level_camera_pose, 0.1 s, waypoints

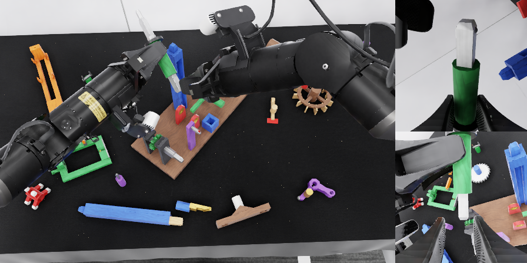R -14 421 310, -72 62 31, 64 43 64, 25. L -79 420 366, 62 8 78, -45 85 27, 20. Camera 704, -2 88 47, 100 2 0
R496605328428562531564543564025 L480605341562508578455585527020

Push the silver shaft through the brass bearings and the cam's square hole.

R496605328429562532565542564025 L480604341562507578456585527000
